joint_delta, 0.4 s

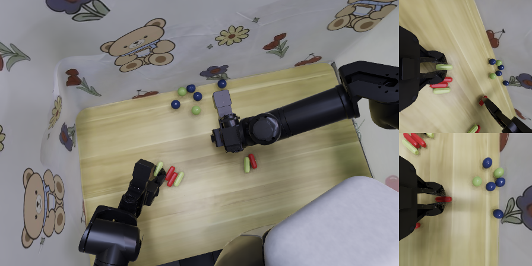R joints -80 -19 118 -101 -147 -7 -61, 371 4 23, 19 0 -98, 0 -100 0, 18. L joints 32 40 2 -133 21 54 -13, 308 244 16, 48 -32 -82, -56 -83 0, 18. Camera 197 125 956, 21 -5 -98, -22 -97 0

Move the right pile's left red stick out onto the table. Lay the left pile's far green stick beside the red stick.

R501502498508500505500482 L500500500500500500500482
